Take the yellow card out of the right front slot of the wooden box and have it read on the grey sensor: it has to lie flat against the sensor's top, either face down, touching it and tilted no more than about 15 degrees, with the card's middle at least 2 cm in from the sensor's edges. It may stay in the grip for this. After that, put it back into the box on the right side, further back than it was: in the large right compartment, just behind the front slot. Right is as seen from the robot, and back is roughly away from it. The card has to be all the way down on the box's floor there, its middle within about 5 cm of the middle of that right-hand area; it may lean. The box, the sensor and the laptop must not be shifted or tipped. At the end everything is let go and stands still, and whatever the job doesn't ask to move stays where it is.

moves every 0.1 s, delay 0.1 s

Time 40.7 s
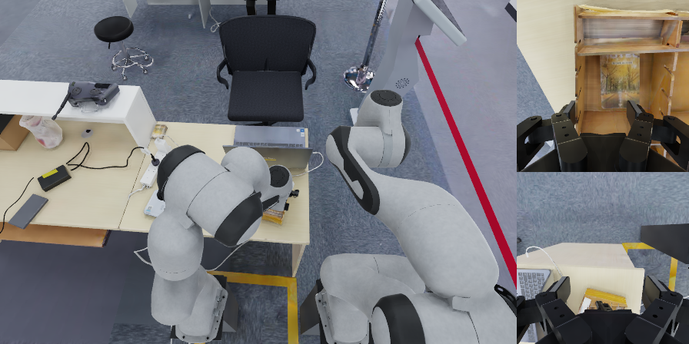C557 R573701379502600504496504400085e568619257 L520760392509593534403500526057e476619314

L498500505500497501500
L497500506500496500500
L497501506500495500500
L497501506500495500500
L496502506500495501500
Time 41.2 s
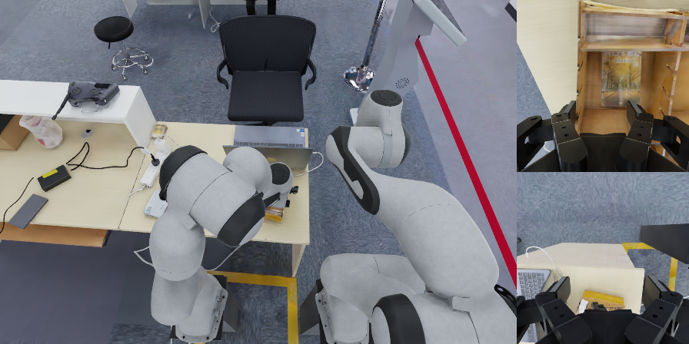C557 R573701379502600504496504400085e568619257 L519760395507593535402501519057e478619314

L497501505500496501500
L499501502
hold
hold
hold
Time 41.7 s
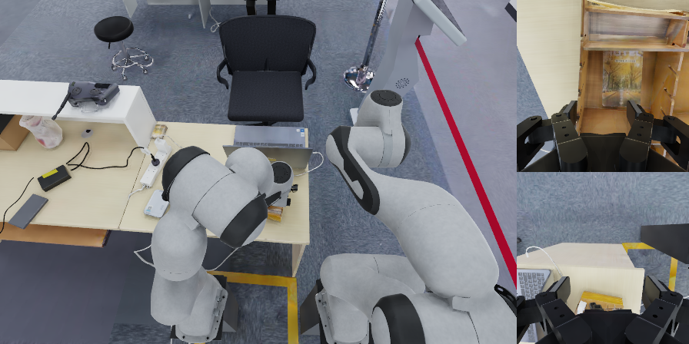C557 R573701379502600504496504400085e568619257 L518761396505593535401500515057e479620314

hold
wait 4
L503497500
L506494499
L505483498
L502475498
